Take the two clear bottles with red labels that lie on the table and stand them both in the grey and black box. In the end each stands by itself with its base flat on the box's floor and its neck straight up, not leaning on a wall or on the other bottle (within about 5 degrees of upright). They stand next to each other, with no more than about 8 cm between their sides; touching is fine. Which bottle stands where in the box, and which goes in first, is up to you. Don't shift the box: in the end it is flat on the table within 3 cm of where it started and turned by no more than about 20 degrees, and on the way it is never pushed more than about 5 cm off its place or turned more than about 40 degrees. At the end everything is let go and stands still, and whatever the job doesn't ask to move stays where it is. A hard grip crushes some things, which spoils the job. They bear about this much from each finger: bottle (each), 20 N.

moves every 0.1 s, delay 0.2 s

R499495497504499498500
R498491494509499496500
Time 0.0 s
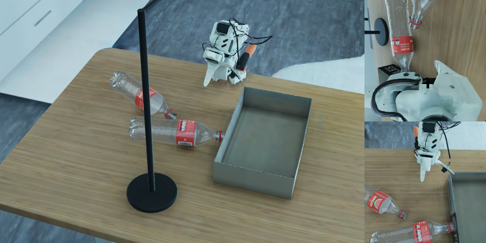C539 R512716547467572438517569571114

R497489491512498496500
R495488488513497496500
R494489484513496496494
R493491482513496496494
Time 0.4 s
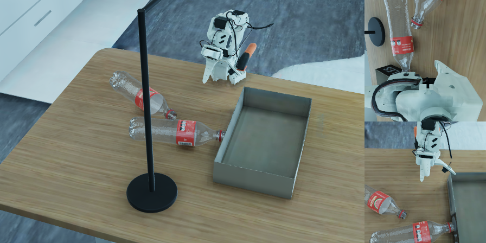C539 R511711545471580447520559578114

R492495480514496495494
R492498478515497495500
R491504477515496495500
R491508476514496495500
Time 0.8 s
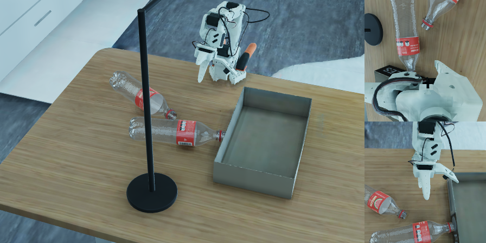C539 R508707537478589459519545587108

R491513478514497495495
R493515482512497495495
R495514487509497496500
R497513490507497497500
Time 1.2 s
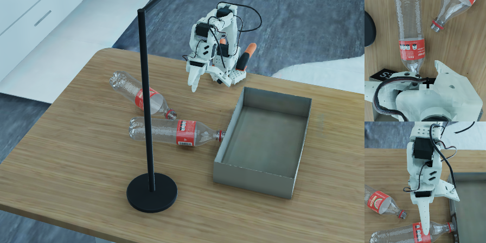C539 R504709527485596474518528594105

R498512493506498498500
R499511495505498498500
R499509496504498498500
R499509497504498498500
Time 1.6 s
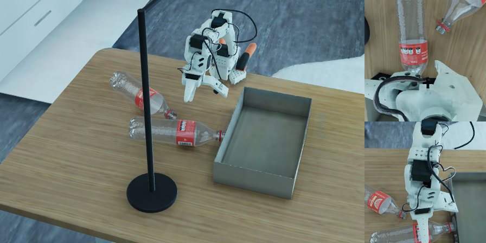C539 R502713523489598482517520597103

R500509497504498498500
R500509497504498498500
R499508497504499498500
R500505499503499499500
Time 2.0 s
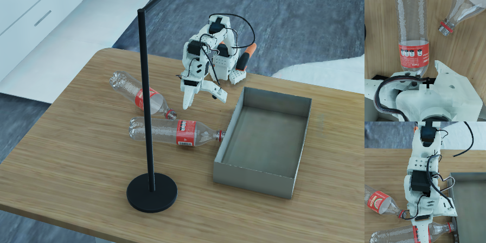C539 R502716522490598486515516598103

R500503500
R501502501
R501502501
R501503501
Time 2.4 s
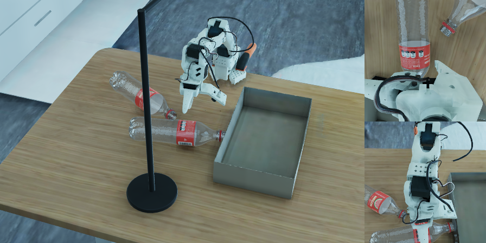C539 R501717521491599487515514598103

R501502501
R500502501
hold
hold
hold
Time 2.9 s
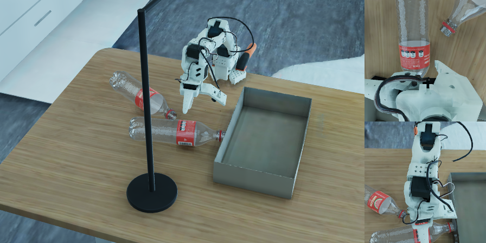C539 R501717521491599488515513598103

hold
R500515498502500499492
R500529496503500499492
R499531495503500499485
R500526496502500499489
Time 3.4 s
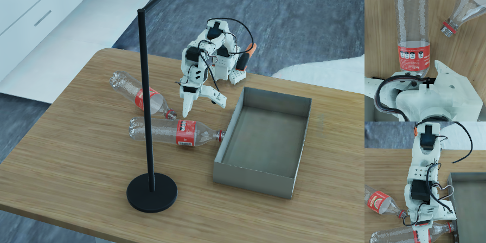C539 R501721520492599489514512598099

R499520496501500499484
R499514496501500500490
R498509496500501500484
R498504495499501501484
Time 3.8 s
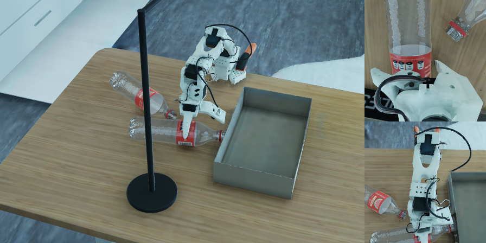C539 R502731519495600495513506599081

R499501497498501501484
R499501499499500500484
R499500499499500500484
R499501499500501500484
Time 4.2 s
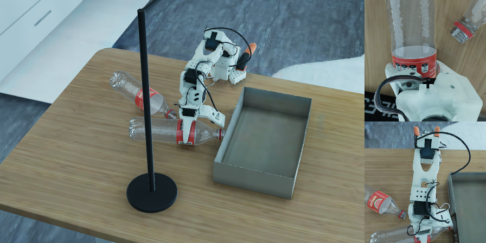C539 R501732518494600494513507599064

R498492499499502500492
R498484500499502500492
R495474498495507502492
R492468495491511503490
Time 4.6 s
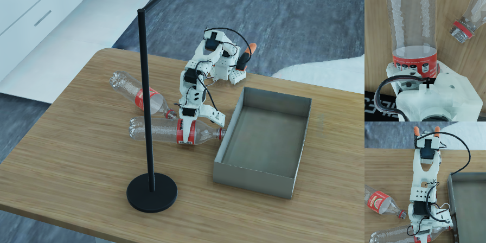C539 R501731518495600495513506599063

R495464492487513504490
R499466491485514504490
R500479495490508502490
R499491499496503501490
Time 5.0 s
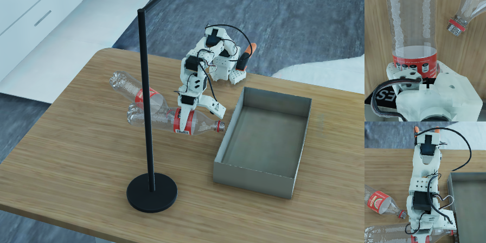C539 R500721517491599486527516595063

R500497499
R499496498
R499496498
R500497500
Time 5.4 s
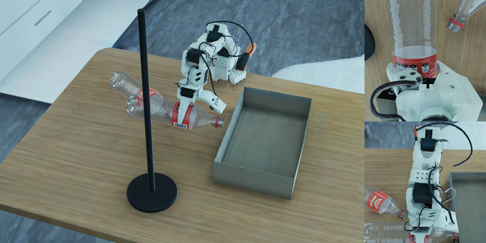C539 R500718516489598482532521593063

hold
R500497499
hold
hold
R513491493494505500490
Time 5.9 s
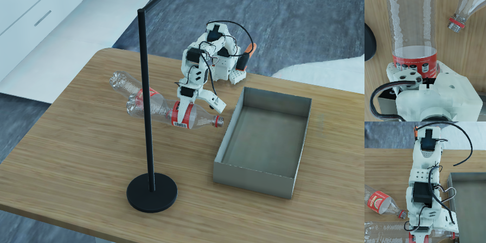C539 R500718516489598481532522592063

R526482486487509499490
R534477484483508498490
R533478487483508496490
R533477489483507494490
R532477490484506493490
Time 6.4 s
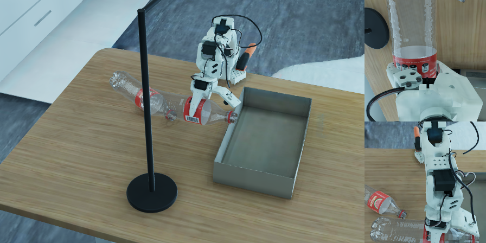C539 R510710511488593465544537582063

R530477491484505492490
R530478492484504491490
R529478492485504490490
R527477493485503489490
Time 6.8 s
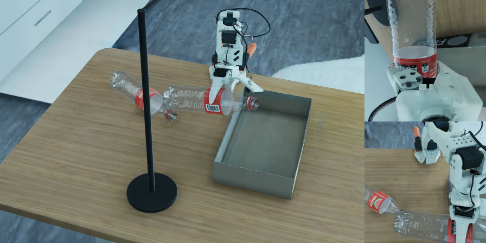C539 R523701507494583445557549566063

R524477493485503488490
R524477493485503488490
R522481492486502487490
R521482491486502487490
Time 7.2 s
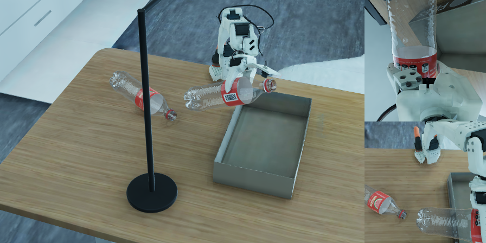C539 R534693504503571429569550553063

R520485491487501487490
R520487490487501486490
R518492489488501485490
R516497488490501486490
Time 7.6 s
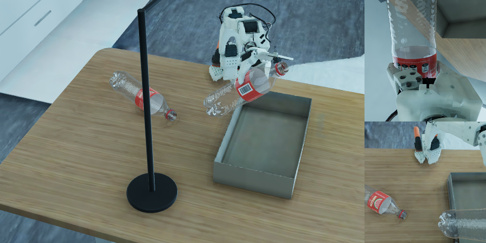C539 R543685500513552416580545540063

R514503487491502485490
R513508486491501484490
R510516485493502485490
R509518485493502485490
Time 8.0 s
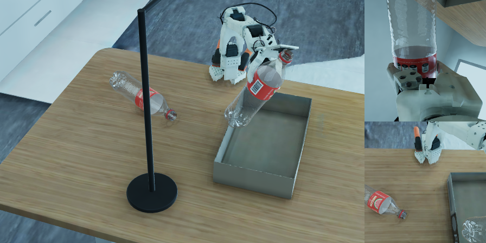C539 R549680495521531407590531530062

R508521485493501485490
R505523486494501485490
R502516492497501491490
R501515494499500494490
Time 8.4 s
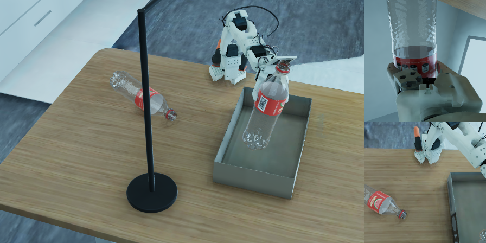C539 R552686489524513404596513526062

R501515494497500493490
R501518494498500494490
R501516496499500495490
R500509498
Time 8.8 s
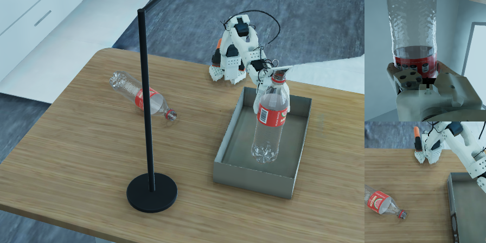C539 R553691486525505403597503525062

R500508499
R500510499
R500512500
R499511500
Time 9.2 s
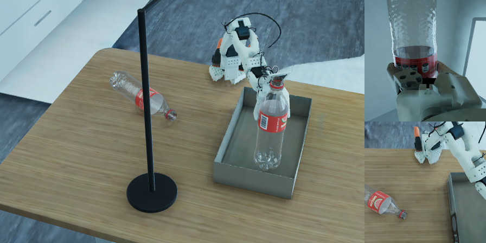C539 R553694485525502403597500525062

R499511500
R500509500
R499506499
R500503499
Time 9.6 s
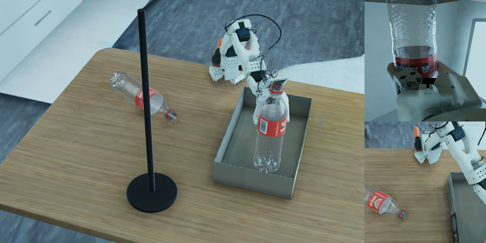C539 R553697485525503403597500525062

R499504500
R499503500
hold
R500502500
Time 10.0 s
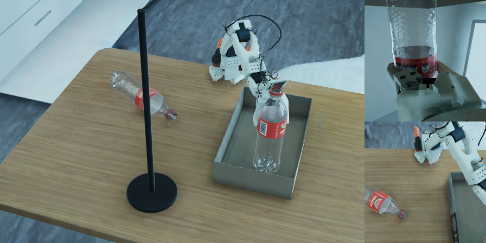C539 R553697485525503403597500525062

R500502500
hold
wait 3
R500500500500500500524
R500500500500500500524
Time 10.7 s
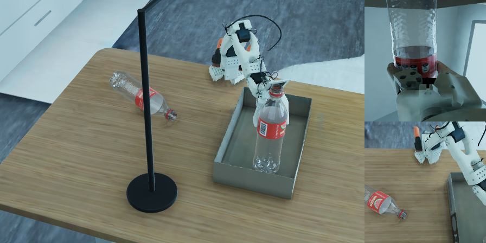C539 R553698485525504403597500525062

R500501500500500500519
R500500500500500500505
hold
hold
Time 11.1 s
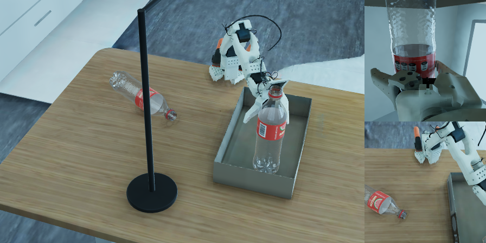C539 R553698485525503403597500525085

hold
R502500505
R504500509501498500500
R502499516
R499493521
R493495525502500502500
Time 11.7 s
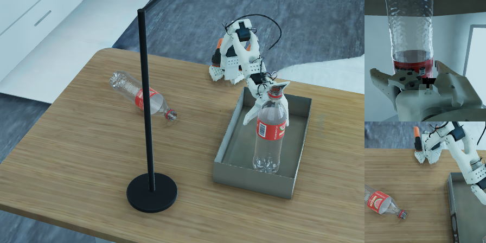C539 R554700488526507404597500526085

R488496527505501505500
R484500523509502509500
R481506518512503513500
R480508517513503513500
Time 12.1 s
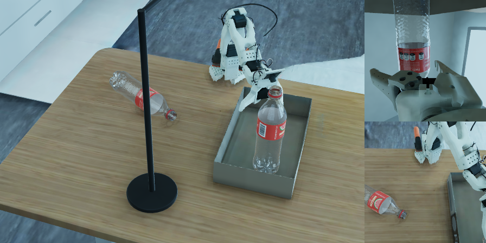C539 R552699498526513404596501526085

R478509516514504513500
R478510517515503513500
R477509517514503513500
R475509517514503513505
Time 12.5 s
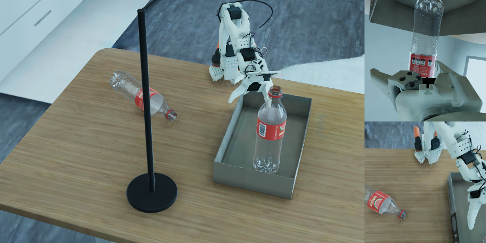C539 R545703505519536409596514525085

R474510517515503512505
R474509517515503512505
R474508517515502512500
R473507516515502512500
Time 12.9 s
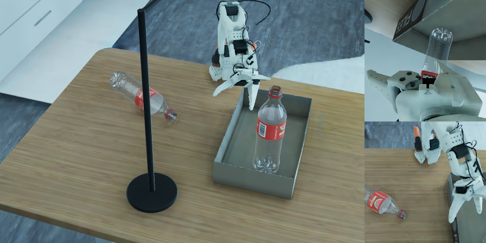C539 R535708511507557418593526526089

R471506515515501511500
R470503515515501511500
R469503516516501510500
R468504517517500509500
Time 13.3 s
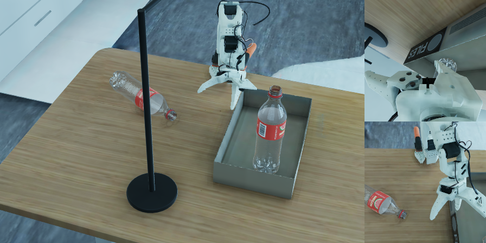C539 R524712519494576435588535532091

R467504518517499508500
R480503511511500504500
R480502512511499503506
R473502517515497504505
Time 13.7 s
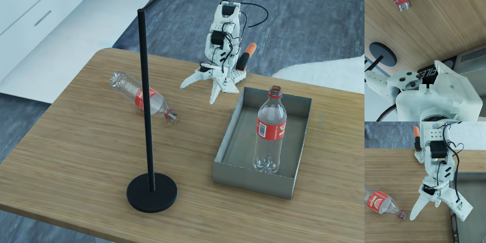C539 R512713525484586451583538540091

R476503514512499502500
R477502515511499501500
R473503520514496501500
R474503519512497500500
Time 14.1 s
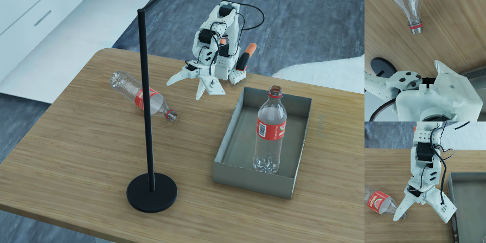C539 R503714530481592466580534549095

R476503521512497499500
R475503524513495497500
R475503524511496496500
R485502515506497497500
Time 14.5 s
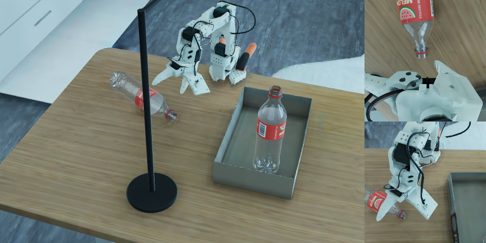C539 R492715538482597482577525559095

R489502513505498497505
R490502515505496497505
R489503515505497497500
R492502512504498497500
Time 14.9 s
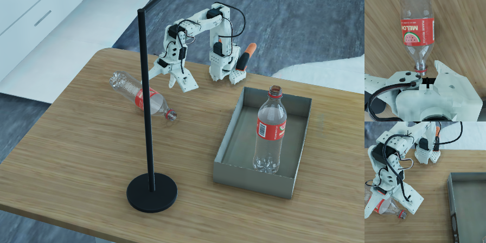C539 R486716544486599491574516565098

R493502510503498497500
R495501509503498498500
R495501508502499498500
R495500507502499498500
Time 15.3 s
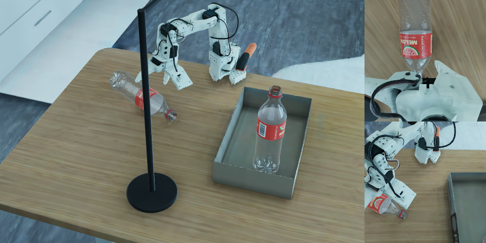C539 R482717549490599496572511568100

R496501507502498498500
R496501507502498498500
R497500504
R499500503
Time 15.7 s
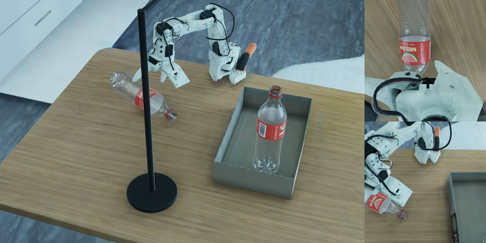C539 R480717551492600498571508570100

hold
hold
hold
R498514502501500498494
R496529502502501496494
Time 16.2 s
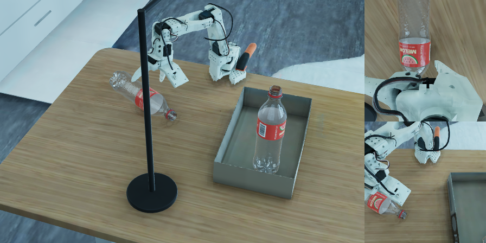C539 R480717552492600498571507570100

R496533501502501496487
R498527501502500497490
R498520500501500498485
R499516500501500498490
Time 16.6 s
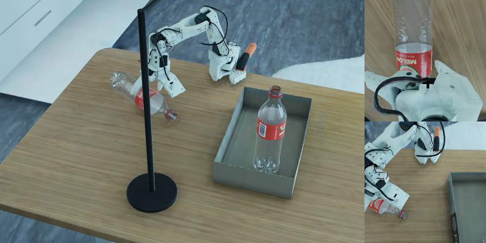C539 R478726552495600500572504570090

R499510499501500499484
R499506499501500499484
R498502499500500500484
R499501500500500500484
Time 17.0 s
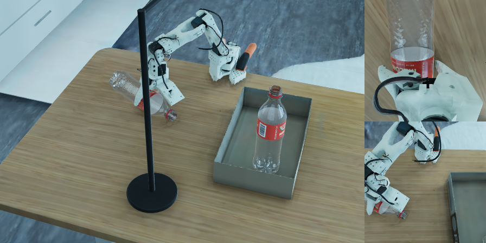C539 R478732552498600502572500570072

R500501499500500500484
R500501499500500500484
R500493499500500501492
R501486498499500501492
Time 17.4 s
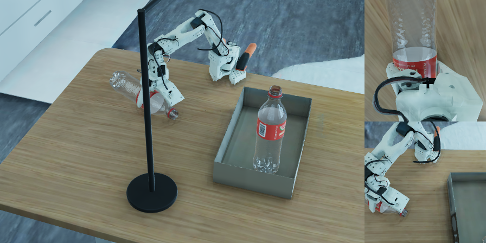C539 R478732552498600502572500570063

R506479491497502504492
R511475483495504508490
R519471476492504510490
R525470473490504509490
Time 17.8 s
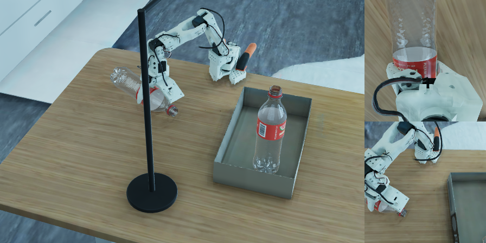C539 R478728550495600500574503567063

R515480482493501506490
R506493494497499502490
R502499500
R501498500
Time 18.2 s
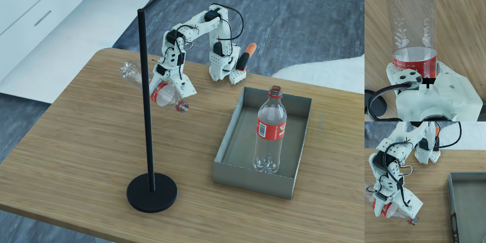C539 R485719542486599490575517564063

R501497500
R501497500
hold
hold
